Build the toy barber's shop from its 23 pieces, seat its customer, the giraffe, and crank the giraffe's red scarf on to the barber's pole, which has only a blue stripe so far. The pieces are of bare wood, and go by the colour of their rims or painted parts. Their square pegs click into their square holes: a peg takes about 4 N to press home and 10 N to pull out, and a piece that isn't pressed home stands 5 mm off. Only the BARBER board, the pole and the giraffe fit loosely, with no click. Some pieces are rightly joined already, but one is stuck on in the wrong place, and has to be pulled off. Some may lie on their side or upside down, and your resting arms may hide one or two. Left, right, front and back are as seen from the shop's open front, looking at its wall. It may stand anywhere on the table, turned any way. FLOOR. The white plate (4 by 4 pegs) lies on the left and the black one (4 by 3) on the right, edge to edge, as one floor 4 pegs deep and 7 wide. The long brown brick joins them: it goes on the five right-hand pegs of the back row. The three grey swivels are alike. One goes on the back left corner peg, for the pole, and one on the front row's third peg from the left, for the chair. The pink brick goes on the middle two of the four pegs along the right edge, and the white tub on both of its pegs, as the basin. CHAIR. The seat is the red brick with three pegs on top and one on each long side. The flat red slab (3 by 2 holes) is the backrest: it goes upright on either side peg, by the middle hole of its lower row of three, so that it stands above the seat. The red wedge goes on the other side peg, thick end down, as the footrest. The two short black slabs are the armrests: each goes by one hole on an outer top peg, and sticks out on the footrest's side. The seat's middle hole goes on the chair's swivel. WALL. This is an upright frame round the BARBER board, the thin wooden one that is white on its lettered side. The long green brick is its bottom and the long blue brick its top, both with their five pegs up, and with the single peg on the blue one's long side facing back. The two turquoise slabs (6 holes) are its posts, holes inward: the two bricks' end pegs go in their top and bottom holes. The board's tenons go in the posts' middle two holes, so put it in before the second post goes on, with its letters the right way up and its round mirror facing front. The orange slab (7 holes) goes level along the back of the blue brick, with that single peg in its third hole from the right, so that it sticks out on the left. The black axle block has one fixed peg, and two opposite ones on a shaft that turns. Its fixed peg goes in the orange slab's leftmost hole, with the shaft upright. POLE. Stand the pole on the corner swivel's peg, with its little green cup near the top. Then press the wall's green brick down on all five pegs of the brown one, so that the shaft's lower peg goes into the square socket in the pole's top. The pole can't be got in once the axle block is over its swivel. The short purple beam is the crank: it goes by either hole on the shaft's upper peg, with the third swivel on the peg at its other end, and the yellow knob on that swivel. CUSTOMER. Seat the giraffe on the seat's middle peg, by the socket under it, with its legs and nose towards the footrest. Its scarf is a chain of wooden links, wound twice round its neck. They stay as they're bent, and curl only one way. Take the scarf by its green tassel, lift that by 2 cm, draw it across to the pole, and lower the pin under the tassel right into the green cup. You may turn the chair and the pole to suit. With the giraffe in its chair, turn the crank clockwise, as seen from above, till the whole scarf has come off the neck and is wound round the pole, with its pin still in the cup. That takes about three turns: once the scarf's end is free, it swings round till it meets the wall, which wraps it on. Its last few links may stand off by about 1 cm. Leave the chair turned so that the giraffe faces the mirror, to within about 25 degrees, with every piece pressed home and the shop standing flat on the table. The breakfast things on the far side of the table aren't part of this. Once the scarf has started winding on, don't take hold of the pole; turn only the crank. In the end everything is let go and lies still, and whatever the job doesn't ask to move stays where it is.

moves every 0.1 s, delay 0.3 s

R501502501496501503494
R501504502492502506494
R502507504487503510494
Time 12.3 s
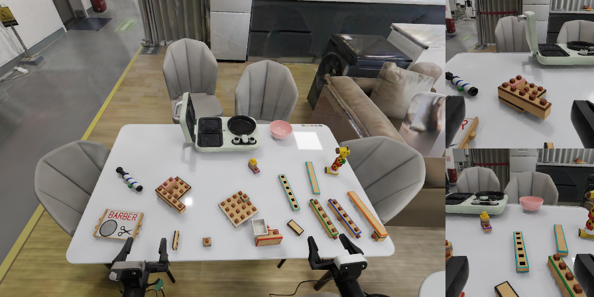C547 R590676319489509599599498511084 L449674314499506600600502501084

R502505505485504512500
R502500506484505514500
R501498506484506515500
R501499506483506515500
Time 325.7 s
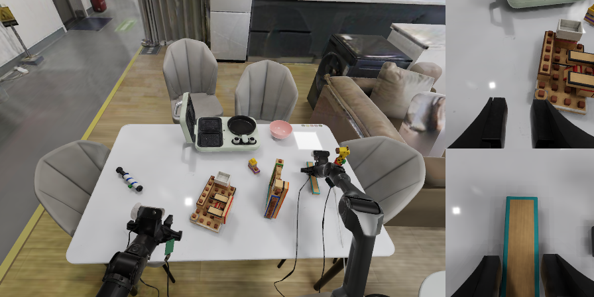C547 R619717416505580560600500493031 L462665329513556582598502483017

R500503499
R500502499
R499502499
R499502499
R499502499
R500502499
R500502499
R500502499
R500502499
R499502499
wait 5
R500492499 L507501503497503501500
R500482500 L515503507494507501500
R496469497 L526506512490512501500
R493456495 L533508514488516501500
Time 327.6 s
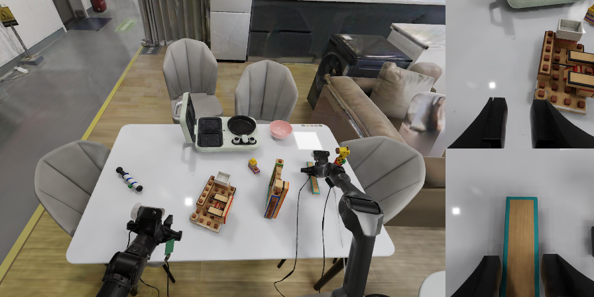C547 R619717416505580560600500492031 L462665329513556581598502483017

R495458499504499499490 L525506509491512500500
R492449500507500499490 L525505507492512500500
R489443497509500498490 L527505507492513499500
R488441495508500498490 L529504507492514498500
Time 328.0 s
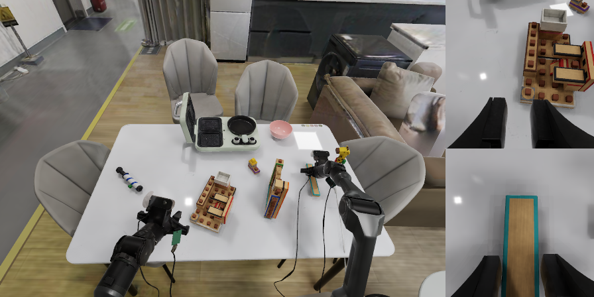C547 R617715412503584554600501493031 L469666334521565573596502471017

R483440494508500498490 L531504507493515497500
R480442493508500499490 L533503506493515496500
R478445491507500499490 L534502506493515496500
R474447494507500499490 L536501505494516494500
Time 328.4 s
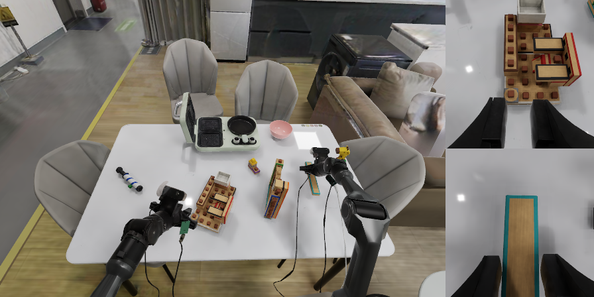C547 R612705408502585553600501493031 L477669338531571563591499458017

R471449497507500499490 L537501505494516493500
R470450498507500499490 L537500504495517492500
R469451499507501499490 L538498503495517491500
R468450501507502499490 L538496502496517491500
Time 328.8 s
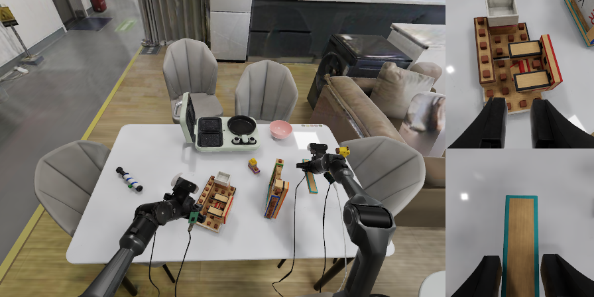C547 R603695402502585553600502493031 L487671343541574553583494444017

R468448503508503499490 L539494501497517490500
R479455505508502499490 L530492496497513491500
R481455503509502499490 L530490496498513490500
R480452500509503499490 L534489496498514488500
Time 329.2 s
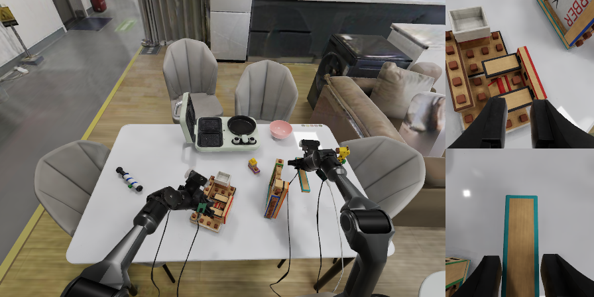C547 R592687399503586551600501492031 L497674349553574543572487432017

R475448498510504499490 L539488498499516486500
R481454500510503499490 L531486494499513488500
R479457502510505499490 L534484495500514486500
R477458503510507499490 L540482498501516483500
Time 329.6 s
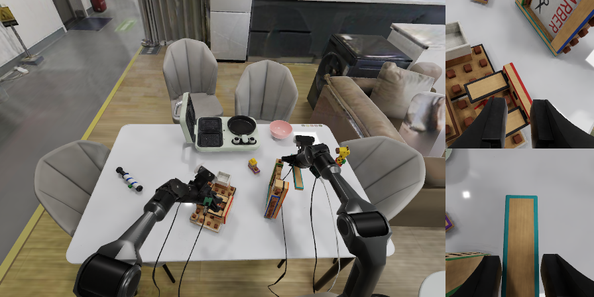C547 R582678396506586551599501488030 L506677355562570534562483423017

R481461504509507499490 L538480497501516483500
R480473508509506499490 L541479498503517481500
R482485511508506498490 L542476499504517479500
R486490512507505498490 L538473497504515480500
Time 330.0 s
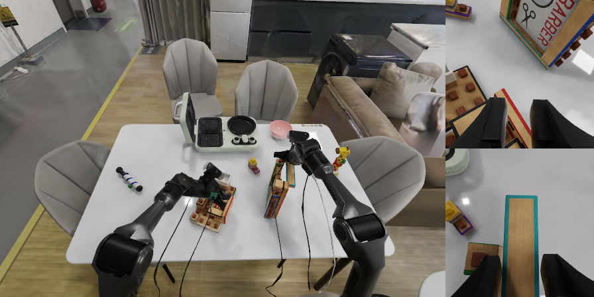C547 R573669394509584553598501481030 L514680361571564529552480417017

R491492510507504498490 L535470495505514480500
R495492508506502498490 L532466494505513480500
R497493507506501497490 L529463493506513480500
R498495506505500497490 L526461490505512480500
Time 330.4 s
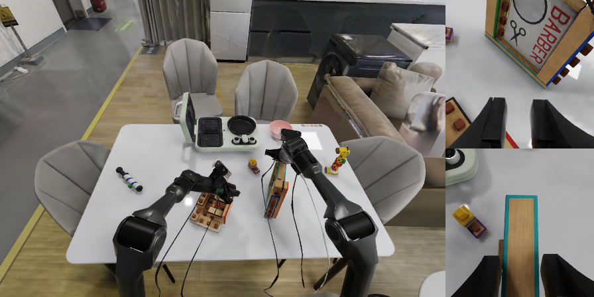C547 R567670394513583554597501476030 L522684366579557524542479412017

R499495506505500497490 L521459486504510482500
R500495507504499498490 L520457485504510483500
R501495507504499498490 L519455484504509483500
R501495507504498498490 L518454485504509483500
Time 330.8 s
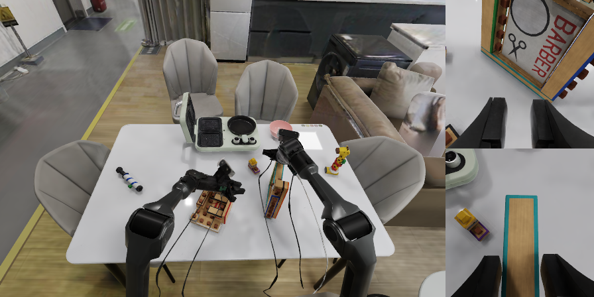C547 R566670394515582555596501473030 L527687371584550522535481408017

R501495507503498498490 L518453484504509482500
R501495506503498498490 L518452484504510482500
R501495506503499498490 L517451484504510482500
R501495505503499499490 L515450483503509484500
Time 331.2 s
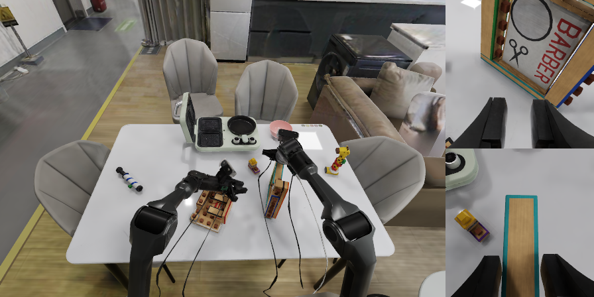C547 R566670395515582555596501473030 L530689373586546522533482407017

R502495504 L513449480503509485500
R501496503 L512448479503509485500
R501496502 L511448479502508485500
R502497502 L511447479502508485500
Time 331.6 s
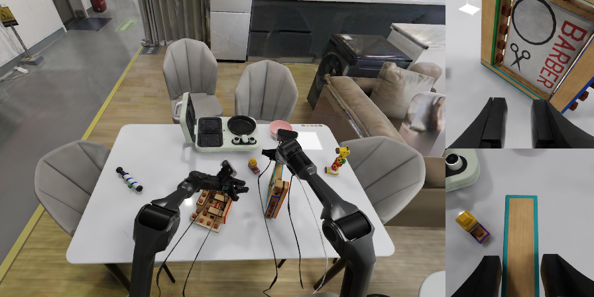C547 R565670395515581556596500474030 L532690375588543521531483407017

R502497501 L511447478502508486500
R502497501 L509452479502508487500
R502498500 L507461481502507490500
R502498500 L505475485501506493500
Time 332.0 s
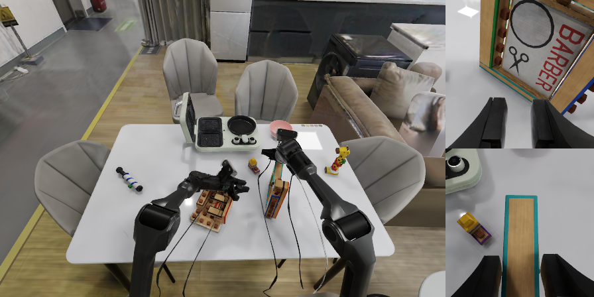C547 R565670396515581557597500474030 L532688374589541521530482406017

R502498500 L503489489499505496500
R501498499 L501498493499503498500
L500501496
L500502499
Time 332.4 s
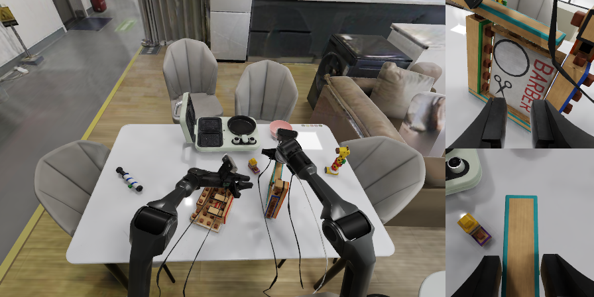C547 R565669396515580558597500474030 L534677371593532518524483405017

hold
hold
hold
R499497497500499500490
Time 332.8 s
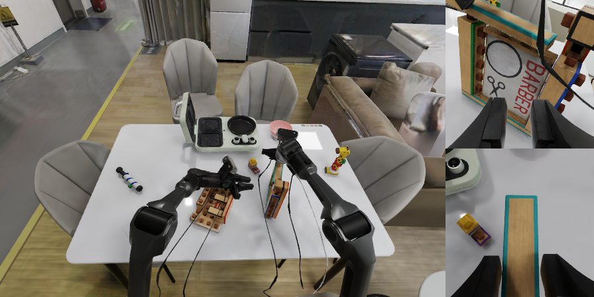C547 R566669396515580558597500474030 L535677370594531516522482404017

R498495494501498500490
R498495493
R497496494
R496497497
R496499498
R496499499
R496499499
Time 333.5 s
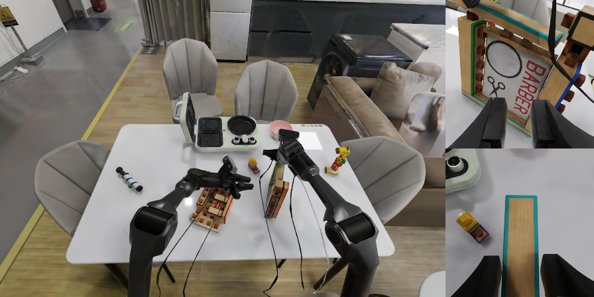C547 R566669394515580558597500475030 L535677370594531516522482404017

R496498500
R496498500
R497498500
R497498500
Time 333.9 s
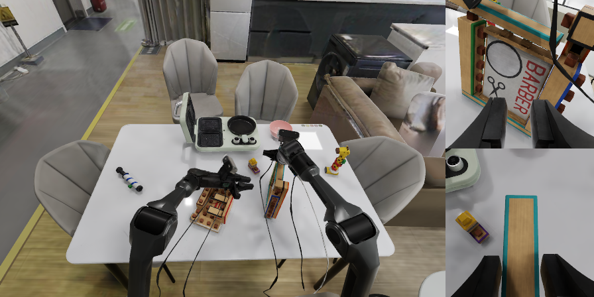C547 R566669394515580558597500475030 L535677370594531516522482404017

hold
hold
hold
hold
hold
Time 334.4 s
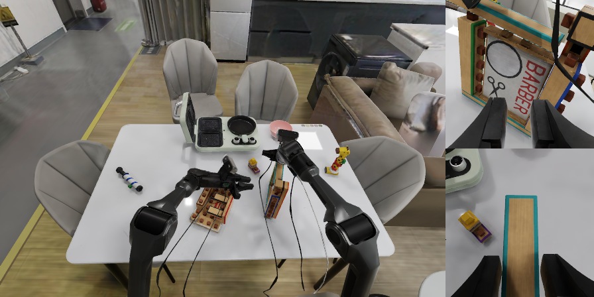C547 R565668394514580558597501476030 L535677370594531516522482404017

hold
R499500497
R499499494
R498500492
R498501493
R498503494
R499504496
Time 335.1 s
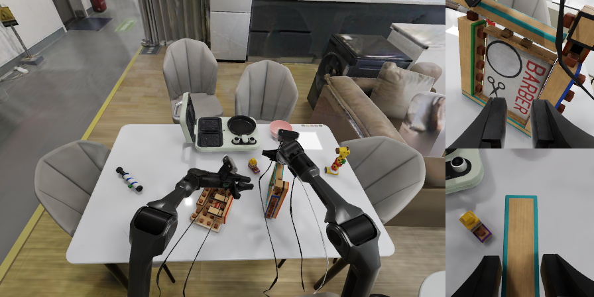C547 R565667393514580559597501475030 L535677370594531516522482404017

R500504498
R501503499
R501503499
R501503499
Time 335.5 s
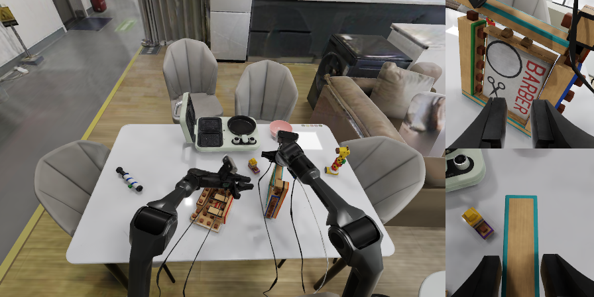C547 R564667391514579559597501476030 L535677370594531516522482404017

R501503499
R501503500
R501502500
hold
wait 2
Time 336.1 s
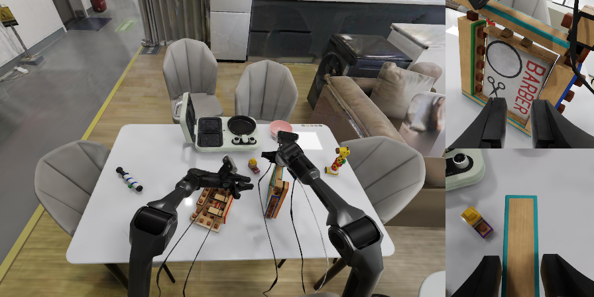C547 R564668391514580559597501476030 L535677370594531516522482404017

hold
R500501497499500501490
R499502495
R497501492
R496500490
R496500492
R495500492
R495500492
R496500493
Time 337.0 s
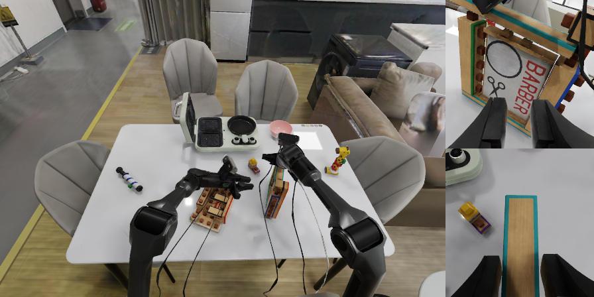C547 R565668389514580558597501476030 L535677370594531516522482404017

R497500494499500500490
R498501495
R500502496498500501490
R501504496497500501490
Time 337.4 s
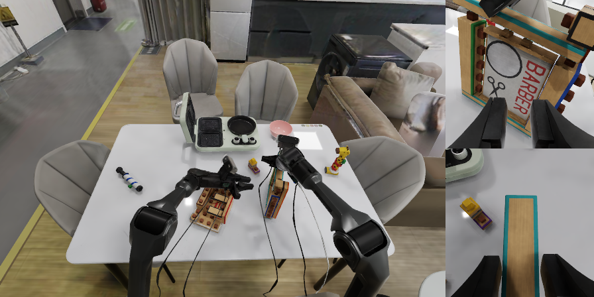C547 R564668386514580558597501476030 L535677370594531516522482404017

R501503497497500501490
R501503497
R502503498
R502502498
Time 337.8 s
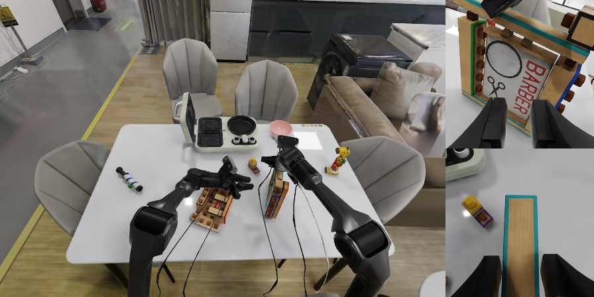C547 R563668386513581558597501477030 L535677370594531516522482404017

R502502498
R501502498
hold
hold
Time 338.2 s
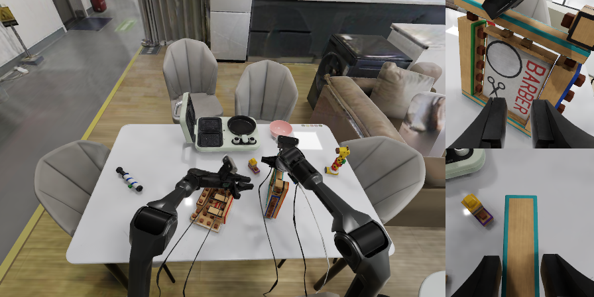C547 R563669385513581557597501477030 L535677370594531516522482404017

hold
hold
R500501501
R500503501499500500490
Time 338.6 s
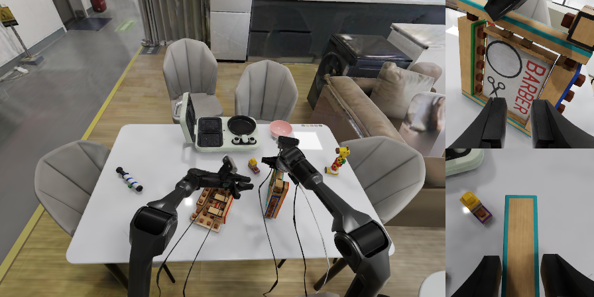C547 R564669385512582556597501476030 L535677370594531516522482404017

R500504501
R500505500
R500507500
R500508500
R500510499
R500511500
R499509500
R500507500
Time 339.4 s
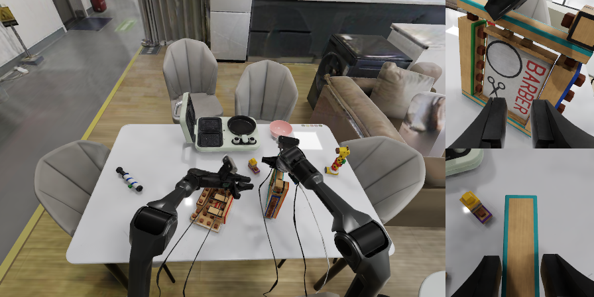C547 R564669385512582555597501476030 L535677370594531516522482404017

R500507499
R500506499
R500506500
R500505499
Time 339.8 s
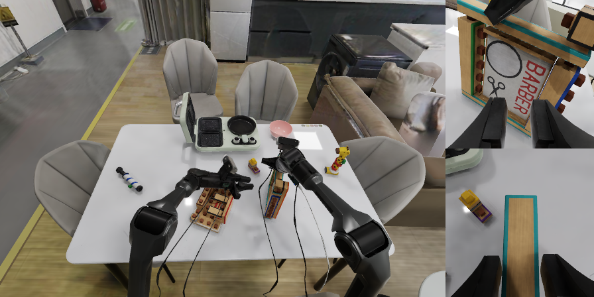C547 R564670385512582555597502476030 L535677370594531516522482404017

R500504499
R500503500
R500502499
R500502499
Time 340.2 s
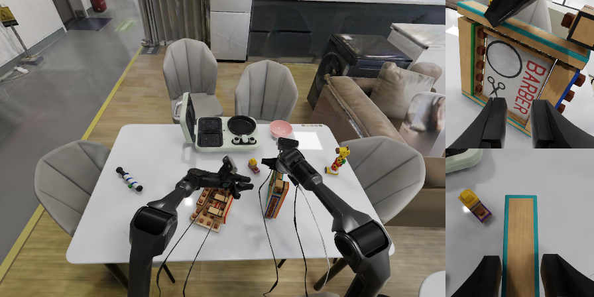C547 R564671385512582555597502476030 L535677370594531516522482404017

R500502500
R500502500
R500502499
R500502500
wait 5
R500512498497500499490
R501522497494501498490
R501531493491501498490
R503541488487502497490
R503543487486502497490
R503544485485502497490
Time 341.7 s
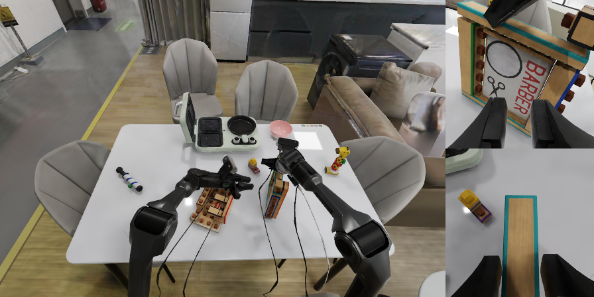C547 R564671385512582556597502476030 L535677370594531516522482404017

R503541486485502498490
R503541486485502497490
R502518494493501499490
R500494503501500501490
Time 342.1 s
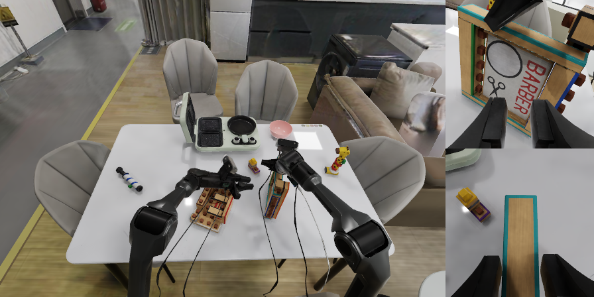C547 R564673385513582555597501476030 L535677370594531516522482404017

R500497502
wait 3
R500499501500500500514
R500498501501500500514
R500498500501500501509
R500495500
R499490497 L495504500502501504512
R498484494 L490507499504503508512
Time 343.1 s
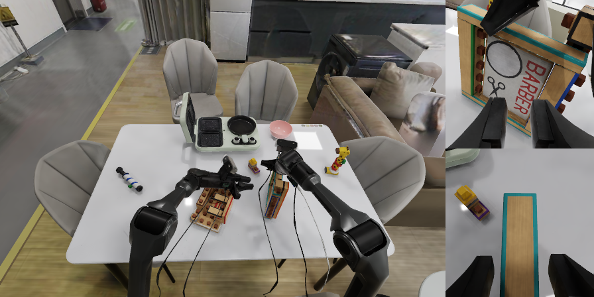C547 R564674385513583554597500476043 L535677370594531516522482404017

R497479490 L482512500507504514517
R496473487 L475515502509505518511
R495469487503500501500 L468515505511504520516
R494470487503500501500 L464514507512503521512
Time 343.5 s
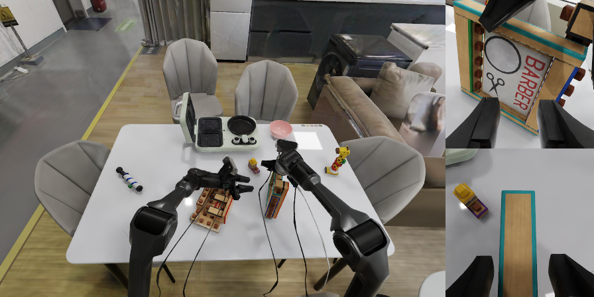C547 R564674384514584553597500475043 L534679369593535514521485403032

R495476491503500501500 L461514509512503522510
R497483495503499501500 L459514511512502523505
R497487498504499501500 L456513514512501524500
R498488499504499501500 L454512516512500524500
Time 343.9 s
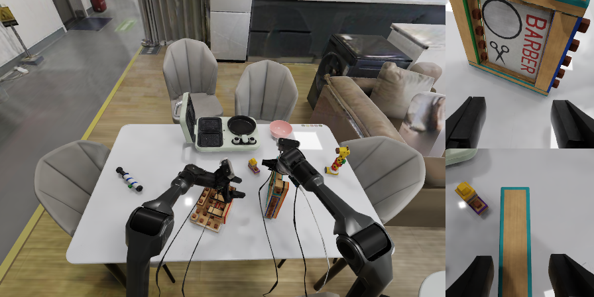C547 R563668380514584553597499475043 L525684368585552511514499401052

R498488499503499502500 L451510519512499523500
R498489499503499501500 L449508521513498523500
R498491499503499501500 L462505518510497517500
R498494500 L462503519510497517500
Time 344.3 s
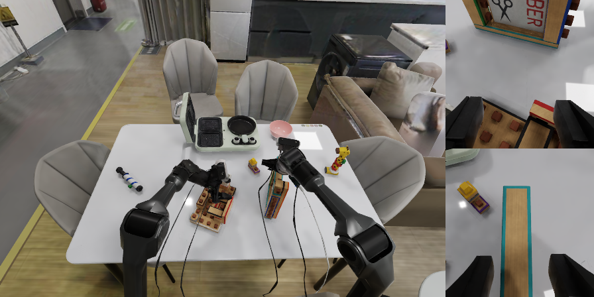C547 R563667380514584553597499475043 L513688370570570513507512401055

R499497501 L458501521511496518500
L463500520511496515500
L458498522511496516500
L454498524512496518500
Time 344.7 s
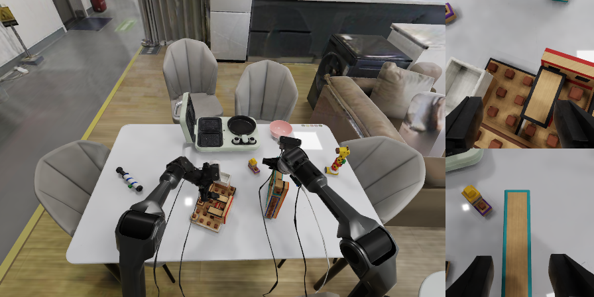C547 R563664379513583555597501476043 L502690372557581517501520402055

L459497522511496517500
L456498522512496518500
L452499522512496519500
L455499522512496518500
